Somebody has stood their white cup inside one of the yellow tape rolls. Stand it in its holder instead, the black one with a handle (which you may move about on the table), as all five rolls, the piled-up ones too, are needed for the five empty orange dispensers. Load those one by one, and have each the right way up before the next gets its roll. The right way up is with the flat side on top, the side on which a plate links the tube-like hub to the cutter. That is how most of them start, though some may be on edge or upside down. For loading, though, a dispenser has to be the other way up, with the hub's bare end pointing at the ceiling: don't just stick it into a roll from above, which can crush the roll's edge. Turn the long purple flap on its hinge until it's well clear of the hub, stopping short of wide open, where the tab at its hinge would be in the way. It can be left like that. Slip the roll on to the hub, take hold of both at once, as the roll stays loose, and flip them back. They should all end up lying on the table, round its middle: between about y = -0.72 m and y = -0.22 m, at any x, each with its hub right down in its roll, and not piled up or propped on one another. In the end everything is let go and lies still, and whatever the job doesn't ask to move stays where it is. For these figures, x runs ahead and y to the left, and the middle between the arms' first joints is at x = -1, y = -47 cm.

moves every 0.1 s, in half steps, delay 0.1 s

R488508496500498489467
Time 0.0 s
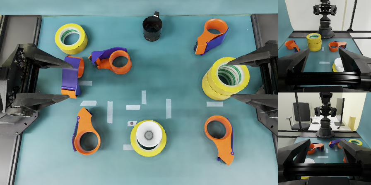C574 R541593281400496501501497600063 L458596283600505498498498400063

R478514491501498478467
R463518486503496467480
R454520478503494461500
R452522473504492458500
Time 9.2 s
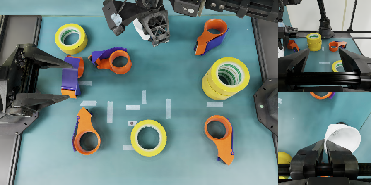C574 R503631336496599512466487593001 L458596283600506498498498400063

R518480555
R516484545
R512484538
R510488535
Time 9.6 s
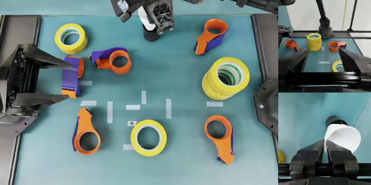C574 R506631345496599513467487593001 L458596283600506498498498400063

R509488531
R510486526
R507486519
R504490511
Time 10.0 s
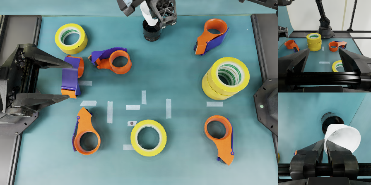C574 R508632350496599513467486593001 L458596283600506498498498400063

R503496508
R501500504
R501502504
R501496504
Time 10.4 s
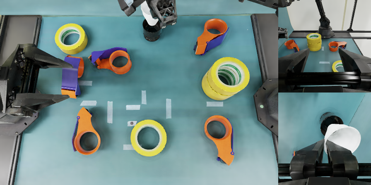C574 R508634350495599513467486593001 L458596283600506498498498400063

R503492503
R503488503
R501486502
R501484502
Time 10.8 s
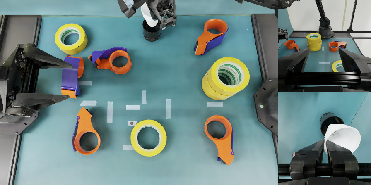C574 R508635350496599513467486593001 L458596283600506498498498400063

R501484502
R503484503
R501482504
R501484502
R501482502
R501482502
R501484502
R501484502
R501484502
R501484502
R501484502
R503496501507500502500
R504506501511500502500
R506518498510500505500
R501522491508500504500
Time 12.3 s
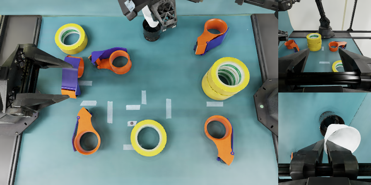C574 R510639351496599516466484593001 L458596283600506498498498400063

R496508489504500505500
R494506489
R495510491
R495510491
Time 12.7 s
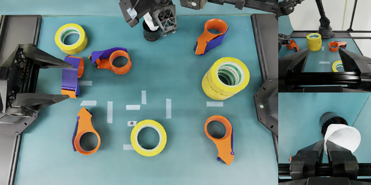C574 R510644351496598517467482593001 L458596283600506498498498400063

R495508493
R494508494
R494508496
R494512496
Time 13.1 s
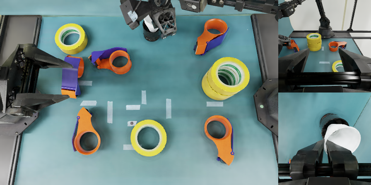C574 R510646351494598518467481592001 L458596283600506498498498400063

R497514497
R497514497
R497510497
R497502497502500499520
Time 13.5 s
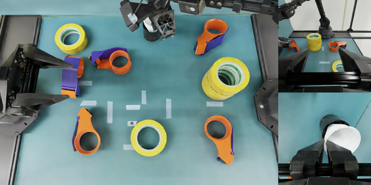C574 R509649351494598518467481592001 L458596283600506498498498400063

R497498497502500499520
R498498494500500500514
R498496494
R496496495
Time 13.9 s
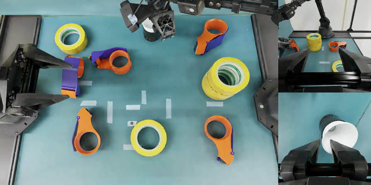C574 R509649351495598518466481592020 L458596283600506498498498400063

R498496494
R498496494
R496496495
R496496495
R498496494
R498496494
R498496494
R498496494
R498496494
R498496494
R499496496
R496496495
R497496497
R497496497
R497496497
R497478497 L506508504503498508493
R496460495 L512516510504498516493
R502438482500502506524 L521524516507496525500
R507418472500502513524 L527520522508494527500
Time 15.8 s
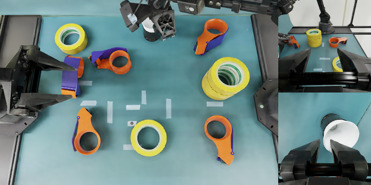C574 R510648351496599517467483593025 L459599284599513498498499400056

R508416469499504515514 L526516525507494525500
R517428458497504516500 L523514523506496523500
R525438446493506517500 L522514526507496525500
R527436439494506519500 L523514528505496526500
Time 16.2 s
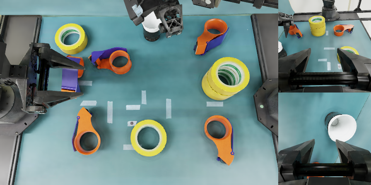C574 R513635344488598515471482594044 L463606287595533503501505400056

R528440437493506522500 L521514529503496526500
R531446433494506524500 L521512529503496525500
R531450433494508524500 L521512529503494525500
R522466454495506517500 L516502520504496516500
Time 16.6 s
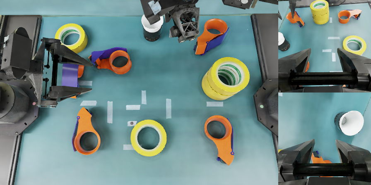C574 R519626333476597511477483596044 L466611292587549505502508400056

R519468453495504515500 L514502522504496516500
R525466446493506517500 L516502526502496518500
R530458436493506522500 L516508532503496525500
R520470455495504515500 L513502525504498516500
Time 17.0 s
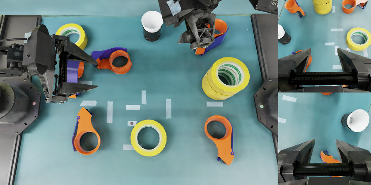C574 R524620323467594509482485597044 L468615295579561507502509400056

R519472453495504515500 L513500525503498514500
R525470446493506515500 L514504527502496518500
R530462436492506520500 L516506532502496523500
R520474455495504515500 L513498525501498515500
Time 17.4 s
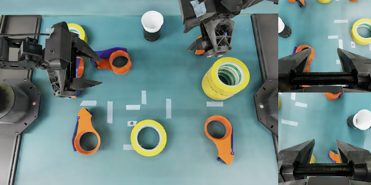C574 R528614316460591507486486598044 L469619298571570508502510401056

R520476455495504515500 L512498528501496515500
R523474447493506515500 L513502531502496518500
R526464435492506518500 L515508535502498523500
R515476454494504513500 L512500528501498515500
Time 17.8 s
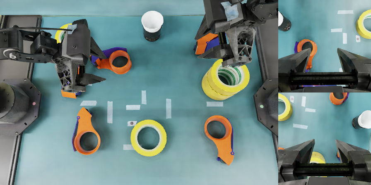C574 R533607305449586505491489599044 L471624303558581509501510401056

R518478455494504513500 L513500529499498515500
R522476449493506515500 L512502534500498519500
R526470437492506518500 L512508538500496523500
R516482456495502510500 L510498528500498513500
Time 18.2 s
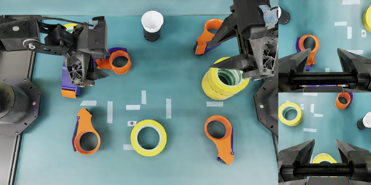C574 R537602297442582504495492600044 L472627307548587509501510400056

R519482457495502510500 L510500528498498513500
R523480453492506513500 L512504534498498518500
R529470440492506518500 L513508542497496522500
R517482458495502510500 L509500531499498515500
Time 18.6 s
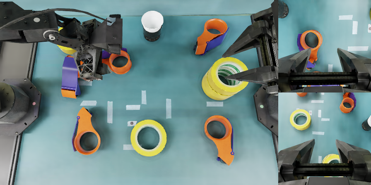C574 R542596288434575502499496600044 L474632311535593507500508400056

R513486466496502508500 L510506539497498520500
R512486468495504508500 L511518549496498529500
R506492475498502505500 L510532558493498532500
R498504488 L509530554493498528500
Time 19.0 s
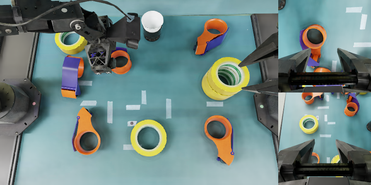C574 R546591281429570500501501600044 L475638317517598504500504400056

R492508501 L507522544495498521500
R491510503 L505516532497498514500
R490510502 L504512524498498507500
R490510502 L505506519499500503500
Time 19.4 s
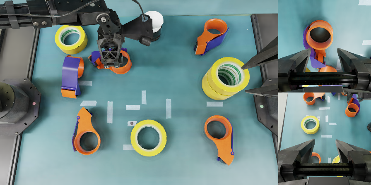C574 R547591280428569501501501600044 L475647324500600499501499400056

R490510502 L506498517500500500500
R490510502 L507494514
R490510502 L505488515503498497500
R490510502 L506488511
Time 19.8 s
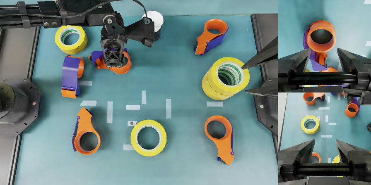C574 R547591280428569501501500600044 L475651325497600498501498400056

R490510502 L506490511
R490510502 L508494510
R490510502 L505490509
R492508501 L500486506
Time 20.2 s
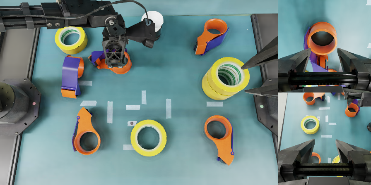C574 R547591280428570501501500600044 L476653325498600499501499400056

R494506500 L500482506
R496504499 L500482506
R497502499 L500482506
L498482507
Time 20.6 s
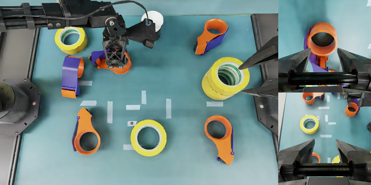C574 R546592280429570501502500600044 L476653325498600499501499400056

L498482507
L498482507
L498482507
L499482504
L500482506
L501484502
L501484502
L501484502
L501484502
L503484501
L501486502
L501484502
L503484503
L501484504
L501486502
L501484502
L503484501
L501488504
L502490506502498495500
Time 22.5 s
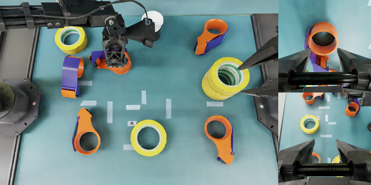C574 R546592280429570501502500600044 L476652326498600499501499400056

L499510504
L501524502
L501524502
L498524501
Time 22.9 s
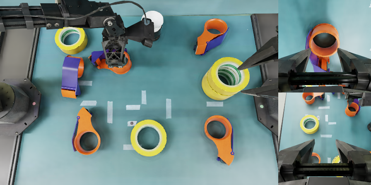C574 R546592280429570501502500600044 L476655326501600500502500400056

L498516505
L499510509
L497506520498498501507
L498504530498500501507
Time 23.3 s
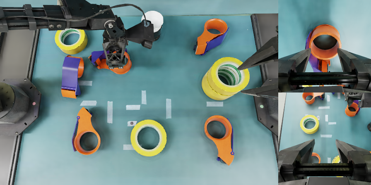C574 R546592280429570501502500600044 L475657327500600500502500400059

L502500540
L504500541
L505508530
L505516519
